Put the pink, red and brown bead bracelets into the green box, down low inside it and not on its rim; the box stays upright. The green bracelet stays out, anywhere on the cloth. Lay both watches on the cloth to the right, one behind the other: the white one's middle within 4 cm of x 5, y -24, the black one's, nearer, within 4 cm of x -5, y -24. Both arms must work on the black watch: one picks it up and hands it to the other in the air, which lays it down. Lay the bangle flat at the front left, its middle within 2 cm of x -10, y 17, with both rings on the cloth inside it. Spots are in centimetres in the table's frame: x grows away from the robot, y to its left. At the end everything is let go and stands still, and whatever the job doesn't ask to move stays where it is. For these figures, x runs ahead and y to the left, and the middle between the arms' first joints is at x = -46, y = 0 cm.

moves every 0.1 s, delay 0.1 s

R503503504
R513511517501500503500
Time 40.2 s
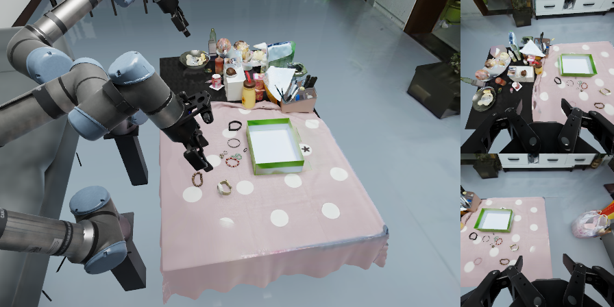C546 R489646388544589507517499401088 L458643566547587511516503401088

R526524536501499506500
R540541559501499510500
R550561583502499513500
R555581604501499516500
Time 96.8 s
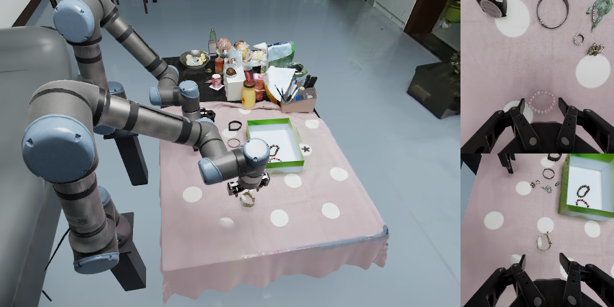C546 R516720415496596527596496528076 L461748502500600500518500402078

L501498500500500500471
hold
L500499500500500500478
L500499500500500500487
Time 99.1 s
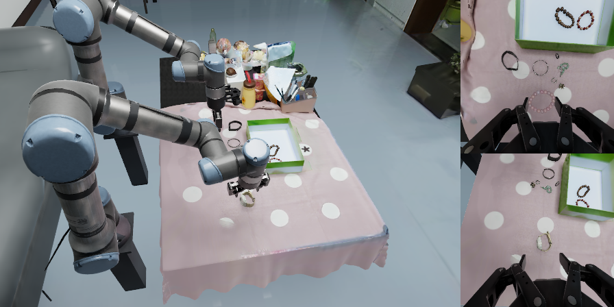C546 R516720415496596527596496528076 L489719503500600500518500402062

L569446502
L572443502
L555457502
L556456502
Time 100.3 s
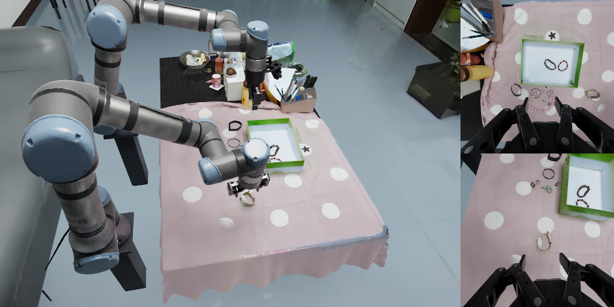C546 R516720415496596527596496528076 L525690504500600500518500402062

hold
hold
hold
hold
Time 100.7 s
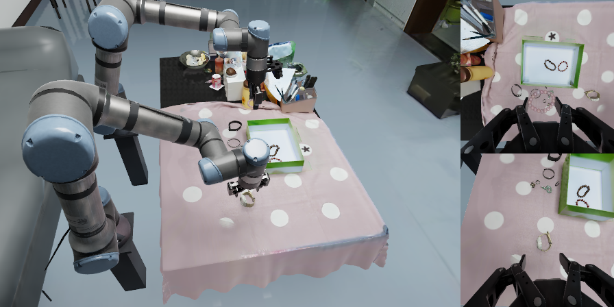C546 R516720415496596527596496528076 L526690504500600500518500402062

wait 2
L504512499
L516544499
L528588499
L536630499
L529614499
L525630499
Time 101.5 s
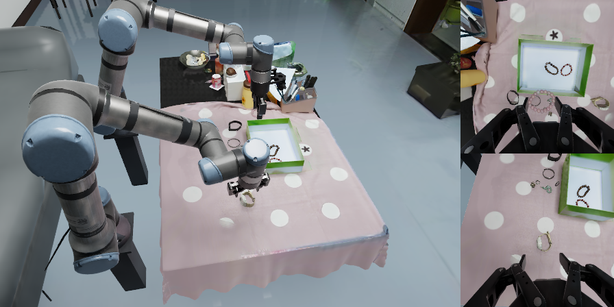C546 R516720415496596527596496528076 L532707504500600500518500402062

L516627499
L510612498500501500490
L505582498
L502551498
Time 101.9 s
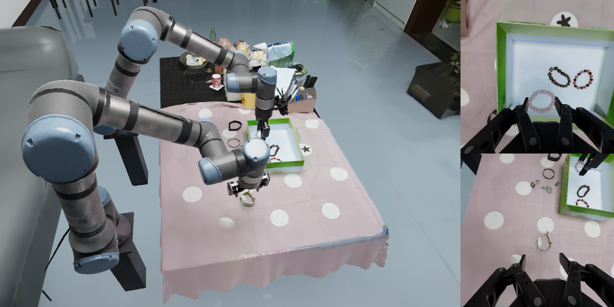C546 R516720415496596527596496528076 L537736504500600500518500402062

L500528499
L500514499
L500507499
L500503499
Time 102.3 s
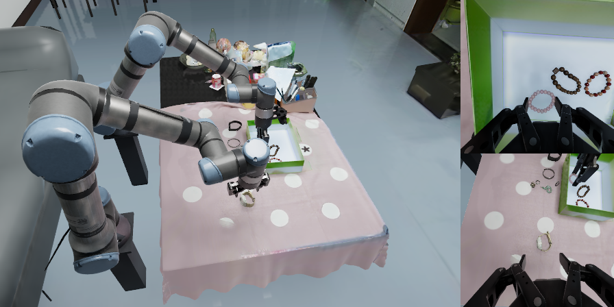C546 R516720415496596527596496528076 L537746504500600500517500402062

hold
hold
hold
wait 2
L500499500500500500514
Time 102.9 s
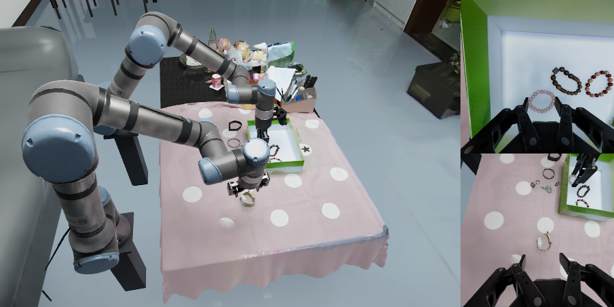C546 R516720415496596527596496528076 L537746504500600500517500401062

L500498500500500500512
L500498500500500500512
L500498500500500500512
L500489500500500500512
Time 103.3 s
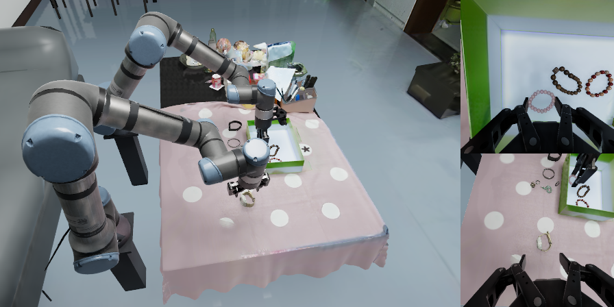C546 R516720415496596527596496528076 L537747504500600500517500401069

L500481500
L498466504501502500460
L495455508501504501460
L486449521501512502460
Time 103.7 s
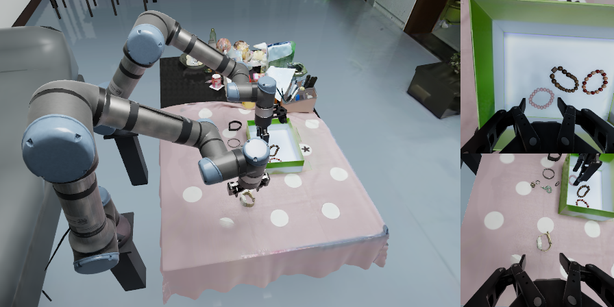C546 R516720415496596527596496528076 L537742504499600500517500401074

L478446533502519504490
L471446544502525506460
L465447551503528507472
L462448554503530508486
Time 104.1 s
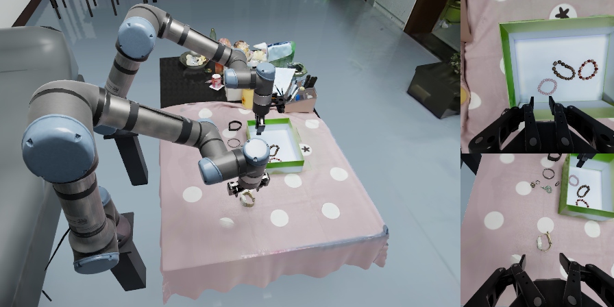C546 R516720415496596527596496528076 L532730510497600502503502400036

L461449556503531508491
L465455550503528507494
L470462543502525506500
L479474530501517504500
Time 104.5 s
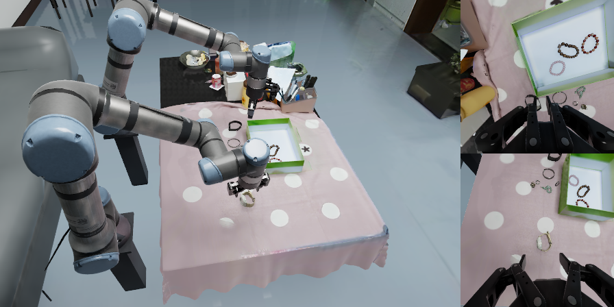C546 R516720415496596527596496528076 L524717523491599506478504403024

L486484519501511503500
L492492511500506502500
L496496506
L498499503
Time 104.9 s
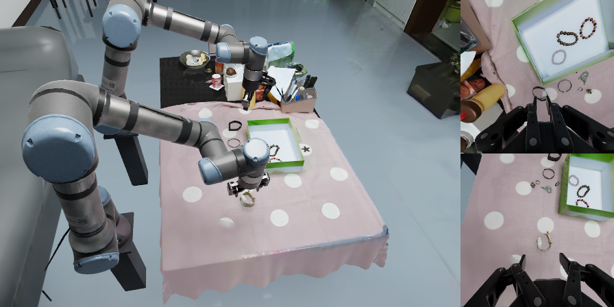C546 R516720415496596527596496528076 L519712529489599508467504406024

L499500502
hold
hold
hold
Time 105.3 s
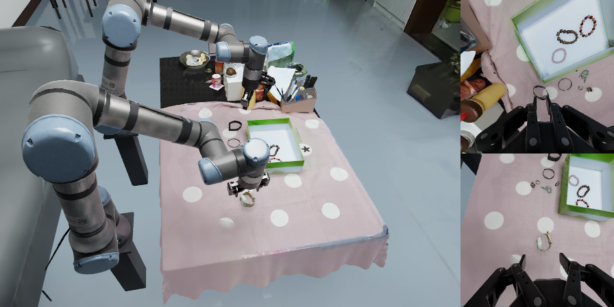C546 R516720415496596527596496528076 L519712529489599508466503406024

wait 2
L498515506501502500500
L490547519501508502500
L480577531502514503500
L475585534502516504500
L478568527501513504500
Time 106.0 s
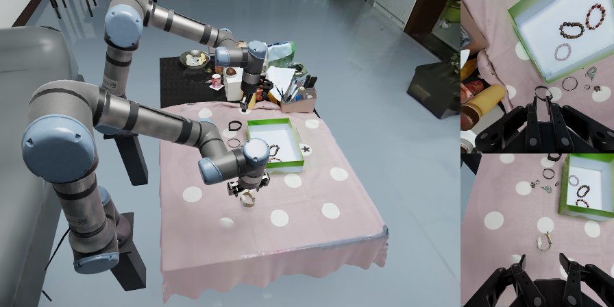C546 R516720415496596527596496528076 L517721533488599509461504408024

L484546518501509503500
L490526510500505502500
L495514505
L497507502
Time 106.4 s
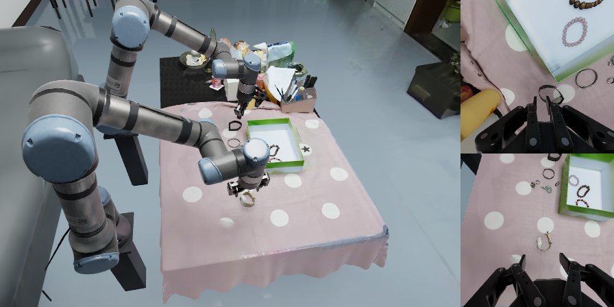C546 R516720415496596527596496528076 L513734538487599511453503412024

L499504501
L499502500
hold
hold
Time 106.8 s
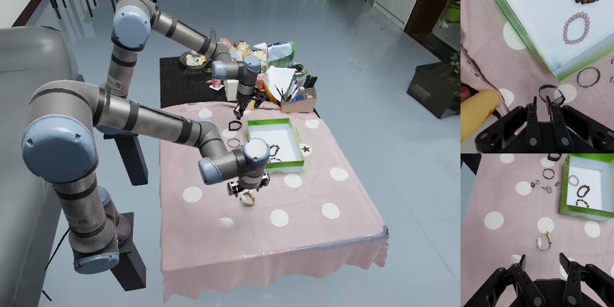C546 R516720415496596527596496528076 L513735539487598511452503412024

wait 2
L500505501
L499511502500498500500
L498516503
L497520503500497500500
L497522503
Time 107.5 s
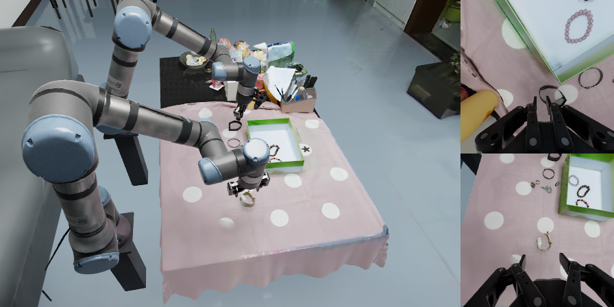C546 R516720415496596527596496528076 L512737539486598511453503412024

L497523503
L498520502
L498516502
L499512501
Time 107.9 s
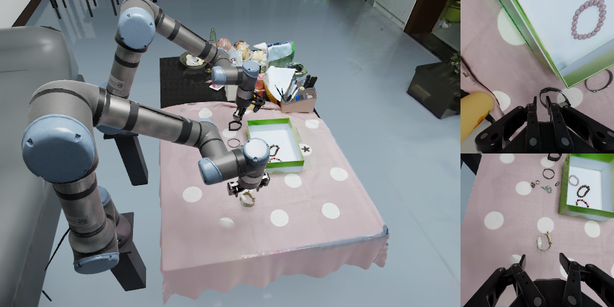C546 R516720415496596527596496528076 L511742540486598511454503411024

L499508501
L499505501500500499476
L500503501500500499476
L500502500500500500476
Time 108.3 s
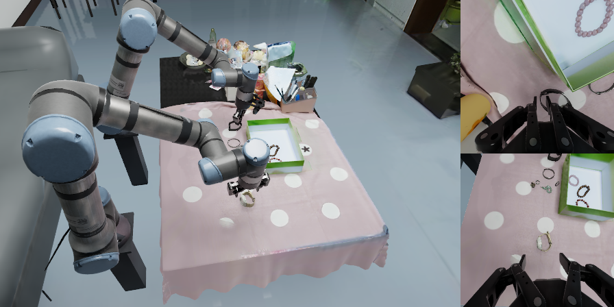C546 R516720415496596527596496528076 L511745540486598511454503411024

hold
L500500500500500500484
L500500500500500500495
hold
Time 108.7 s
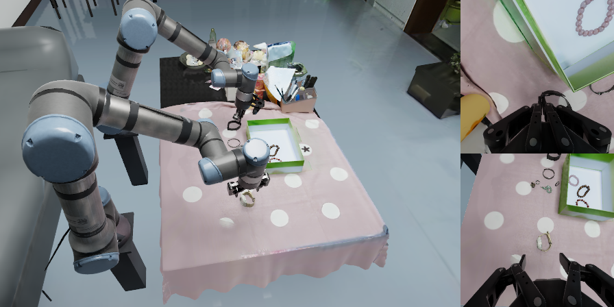C546 R516720415496596527596496528076 L511745540486598511454503411005

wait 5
L500492500
L500485500
L500470498500498500496
L500458495
L497451483500491500496
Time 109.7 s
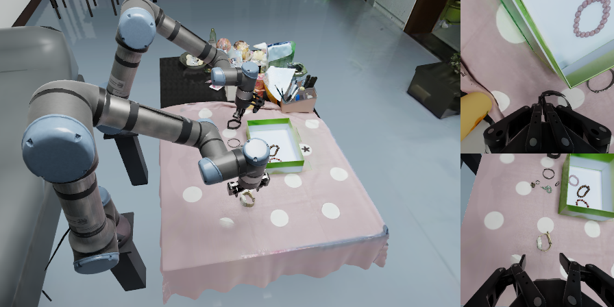C546 R516720415496596527596496528076 L511742540486598511455503411004

L494448470500485500496
L491447458500479500496
L488448449500474500496
L487449444500472500496
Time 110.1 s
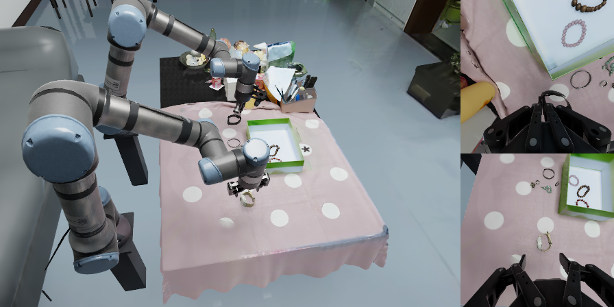C546 R516720415496596527596496528076 L510730534485598509465503407004

L486449441500470500496
L486449440500469500496
L486449439500469500496
L486449439500469500496
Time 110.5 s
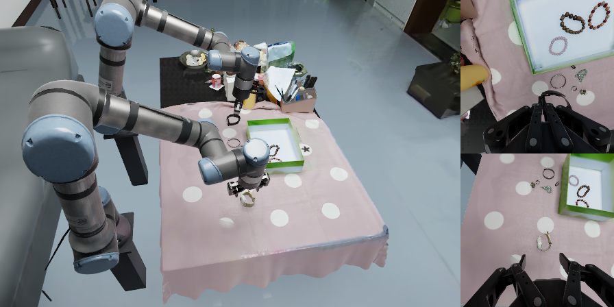C546 R516720415496596527596496528076 L507718520483598505488503401004

L486449439500469500496
L486450439500469500496
L486450438500469500497
L488456446500473500496
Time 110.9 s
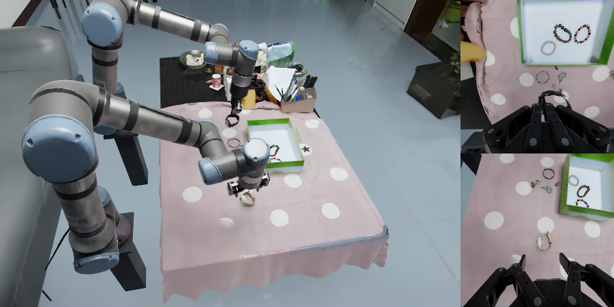C546 R516720415496596527596496528076 L504706506483598501515503401004

L489462454500477500496
L492474468500484500496
L495483480500490500497
L497491489500495500497
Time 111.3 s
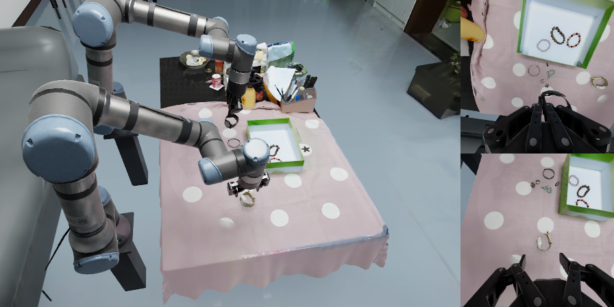C546 R516720415496596527596496528076 L502697495483598497534503406004

L498495495
L499497497
L499498498
hold
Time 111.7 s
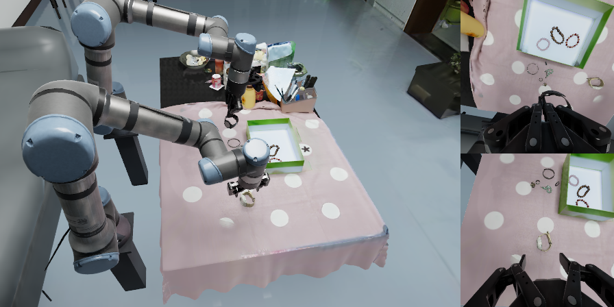C546 R516720415496596527596496528076 L501696493483598497537503407004

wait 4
R501499503501500500500
R503496512503503500500
R505492526506507499500
R507486544510511499500
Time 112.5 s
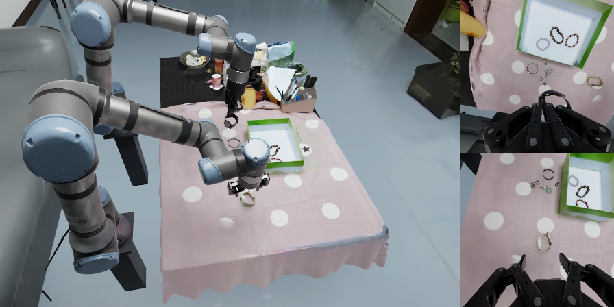C546 R516720416496596528596496527076 L501695492483598497537503407004

R507480561515515499500
R505474575519518500500
R501467587523520501500
R496459594525521504500
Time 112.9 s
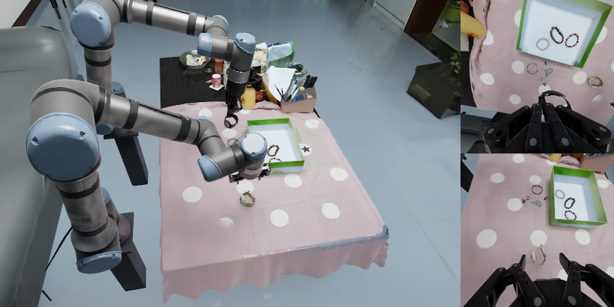C546 R518716429501592539599493515076 L501695492483599497537503407004

R489453598528520506500
R482449598529519509500
R475446595529516511500
R469446588528513513500
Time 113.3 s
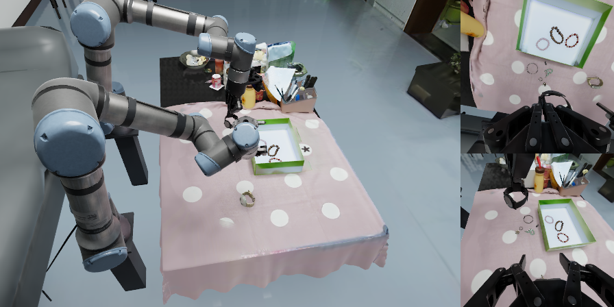C546 R517705452506582557600496496076 L501695492483599497537503407004

R466449578525510514500
R465454566522507514500
R468461552518505512500
R475471537513503510500
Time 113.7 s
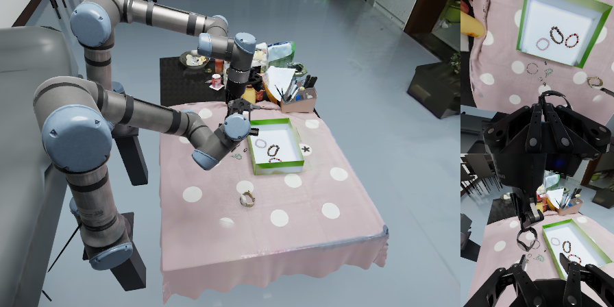C546 R509693472504568573599508487076 L501695492483599497537503407004

R483481524509502506500
R489489513505501504500
R494494507503501502500
R497497503
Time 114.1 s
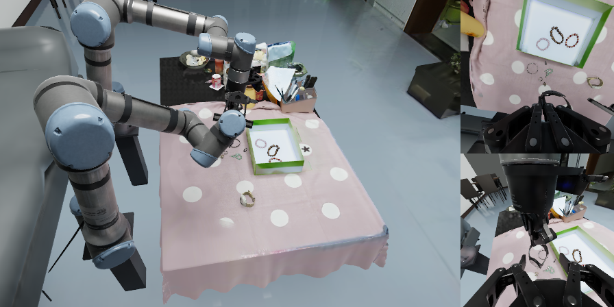C546 R504688479502562579598516486076 L501695492483599497537503407004

R498499502
hold
hold
hold
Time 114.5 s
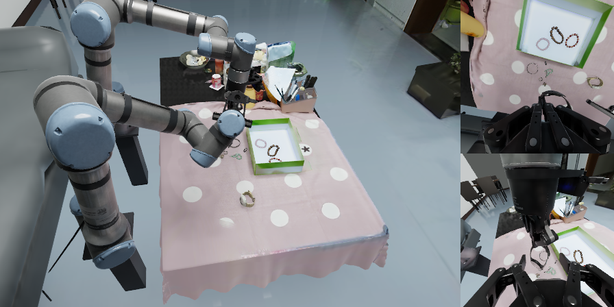C546 R504687479502561579598517485076 L501695492483599497537503407004

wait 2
R499503502500502500500
R498505504500504500500
R498507505499505500500
R498508507499506500500
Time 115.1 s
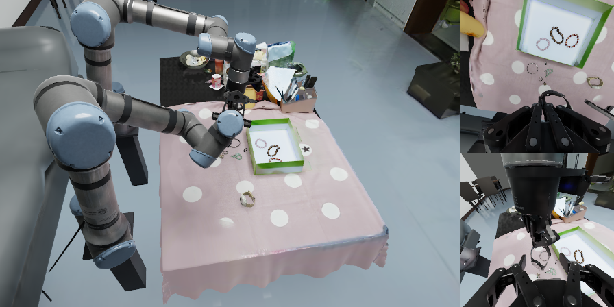C546 R503688480503561580597517484076 L501695492483599497537503407004

R498509507499507500500
R498508507500507500500
R498507506500506500500
R499507506500506500500
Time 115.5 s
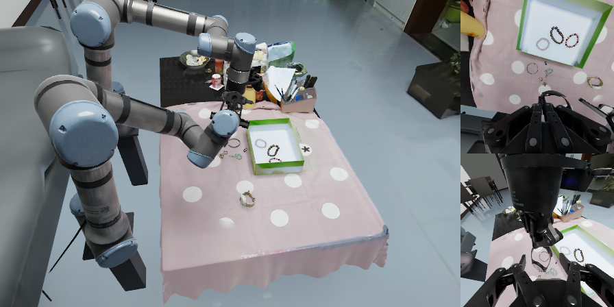C546 R503690481507561579596517479076 L501695492483599497537503407004

R499507505500505500500
R500507505500505500500
R500506505500505500500
R500506505500504500500
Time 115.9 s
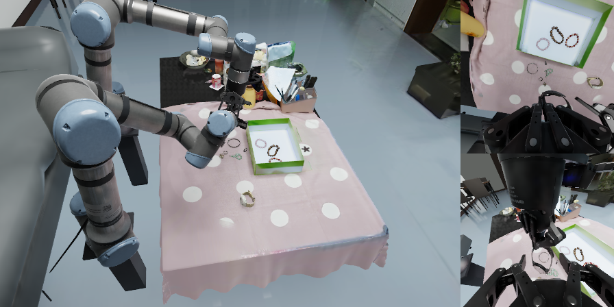C546 R502691483510561579595517475076 L501695492483598497537503407004

R501505505500503500500
R501505504
R501505504
R501504503
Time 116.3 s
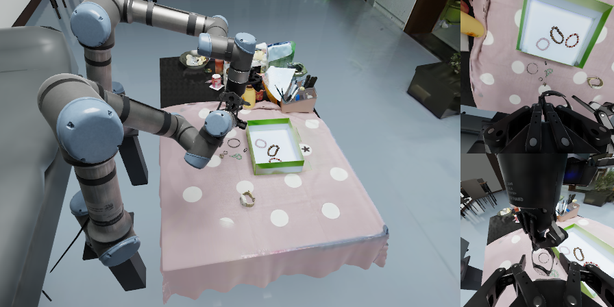C546 R502692484512561579595517472076 L501695492483598497537503407004

R501504503
R501504503
R501504503
R501504503
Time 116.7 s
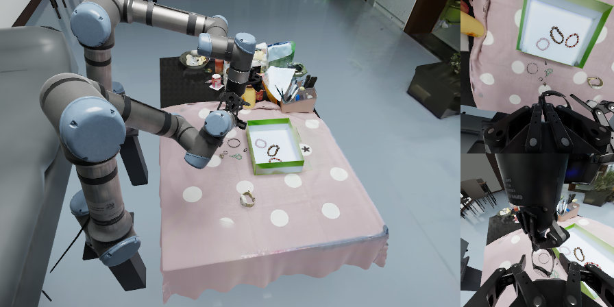C546 R502693485513561579595517472076 L501695492483598497537503407004

R502503503
R502503503
R502503504
R502503504
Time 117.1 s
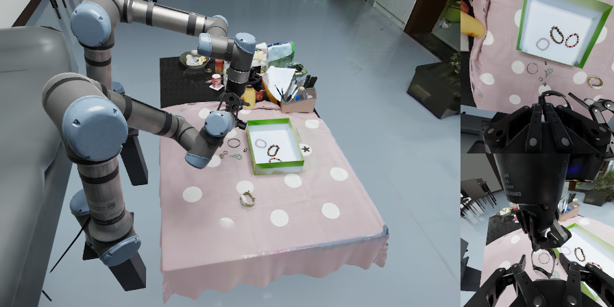C546 R502693485513561578595517472076 L501695492483598497537503407004

R502502503
R502502503
R501501502500500500462
R501501502500500500462
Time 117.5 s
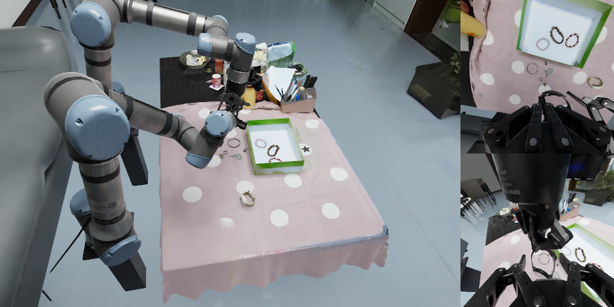C546 R503694486513561578595517472076 L501695492483598497537503407004

R501501501500500500462
hold
R501500500500500500476
R500500501500500500483
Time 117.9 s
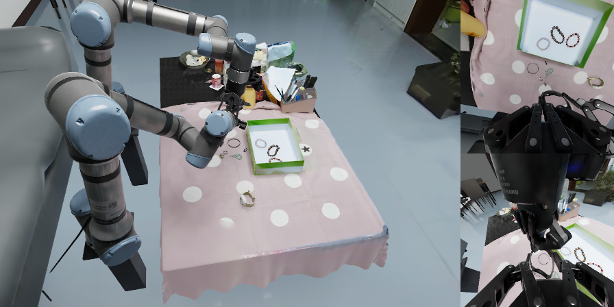C546 R503694486513561578594516472055 L501695493483598497537504407004

R500500501500500500483
R500500501500500500484
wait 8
L501499499500500500518
L501499499500500500518
L501499499500500500518
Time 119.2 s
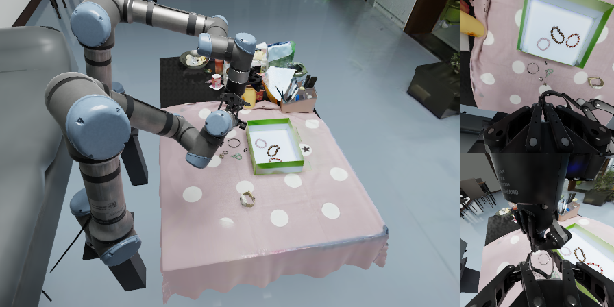C546 R503694486513561578594516472054 L501695493483598497537504407004

L501499499500500500518
L503485500500500500512
L505471501
L504457508501500492512
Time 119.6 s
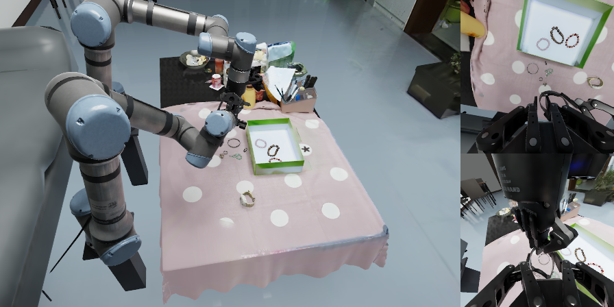C546 R503694486513561578594517472054 L501694493483598497537504407022

L503448516503500484512
L501456516503500484512
L500469513502500487513
L499482508501500492507
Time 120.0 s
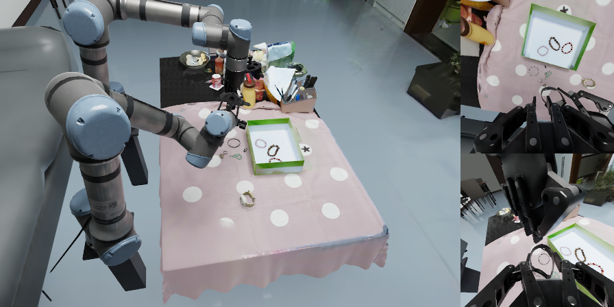C546 R503694487513561578594517472054 L502684495492600499537502407031

L499491505500500496500
L499495503
L500498502
hold
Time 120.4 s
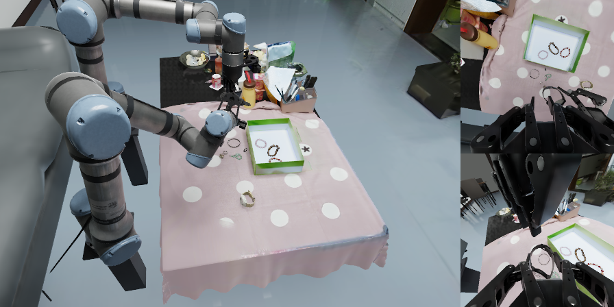C546 R503694487513561578595516472054 L502681496496600499537501407034

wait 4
R501503497
R503512487498498499490
R505525473496496499490
R506540456494494498490
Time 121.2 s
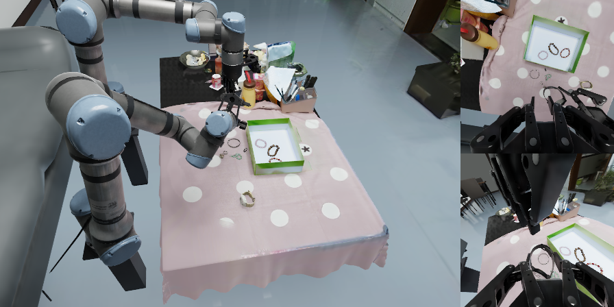C546 R503695486513561578595516472054 L502680497497600499537500407034

R505554439493492498490
R503565424493490498490
R498572412494488498490
R491574404496487498490
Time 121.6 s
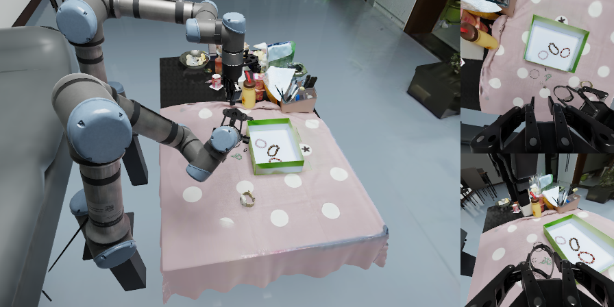C546 R505707472509565575597513477054 L502681497497600499537500407034

R484573400498487498490
R476568401501487498490
R470561405504489498490
R466553413506490498490
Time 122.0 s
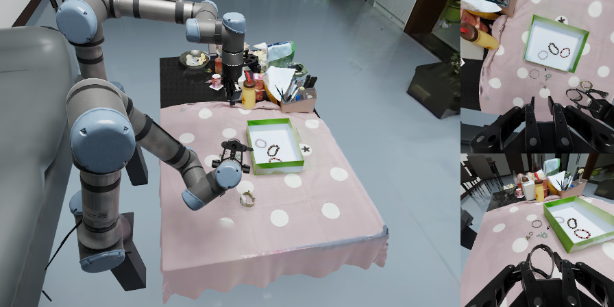C546 R502724449502567574599511488054 L502681497497600499537500407034

R465544423508492498490
R467535435509494497490
R471527449508496497490
R478518463506497498490
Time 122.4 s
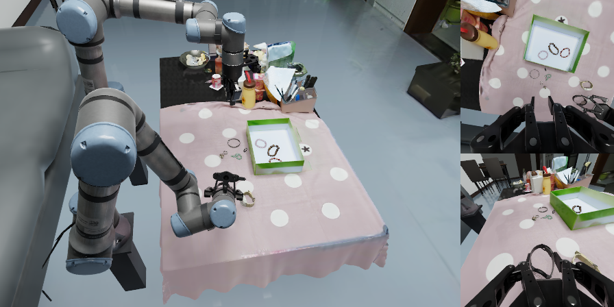C546 R495736429498563578599509496054 L502681496497600499537500407034

R485511477504498498490
R491506487
R495503494
R497502497
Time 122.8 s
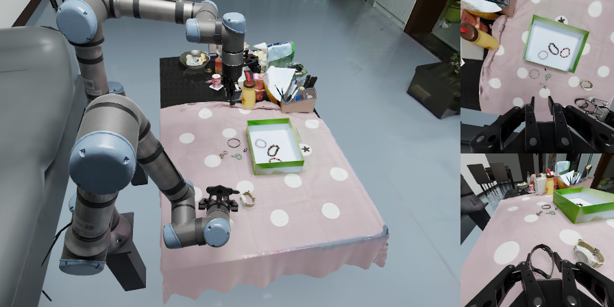C546 R491739423497560580600507498054 L502681496497600499537500407034

R498501499
hold
hold
hold
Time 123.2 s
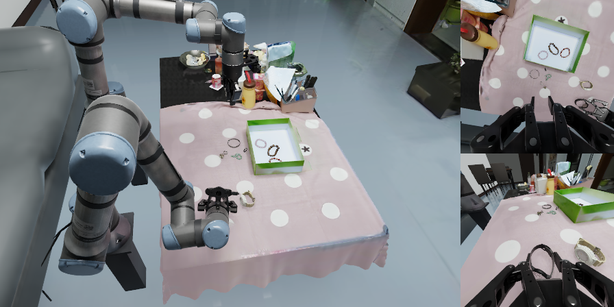C546 R490739422497559581600507498054 L502680497497600499537500407034

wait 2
R501503500
R500507500
R500509500
R500510500
R500508500
